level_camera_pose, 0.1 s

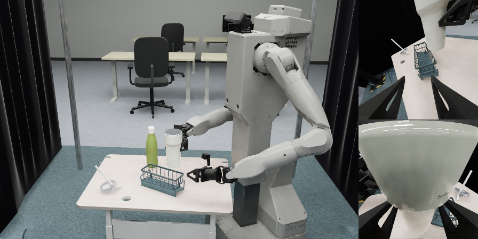R -31 797 1725, -30 11 -95, -95 1 31, 80. L 64 858 1549, -81 26 52, 58 30 75, 58. Camera 1012, 0 34 94, 100 0 0
R492699681470511405405501531080 L516715637419526552558530575058

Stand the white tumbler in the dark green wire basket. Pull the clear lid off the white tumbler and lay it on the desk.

R491698675469509405405500532039 L519716638417519553556521580058
